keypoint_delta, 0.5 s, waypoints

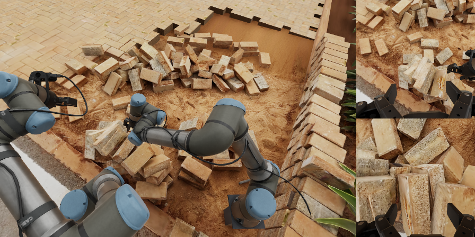R -259 1009 573, -20 98 -8, 88 15 -44, 87. L -488 644 510, 1 87 49, 100 -2 2, 88. Camera 1360, 1 82 57, 100 -1 0

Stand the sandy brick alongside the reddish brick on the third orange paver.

R472509471501500491498500505
